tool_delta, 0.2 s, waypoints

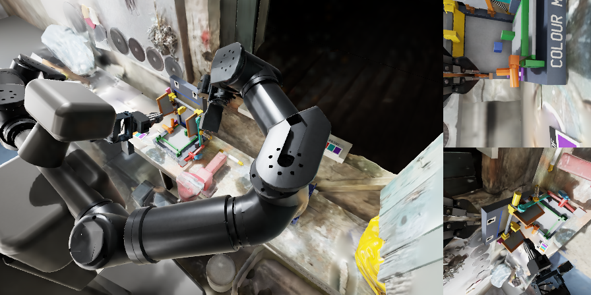R -56 488 631, -34 68 65, -91 -42 -5, 7. L -260 689 737, 62 35 70, -75 1 66, 5. Camera 824, 0 77 64, 100 0 0

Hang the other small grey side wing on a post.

R500500500500500500499 L499501499500500500495
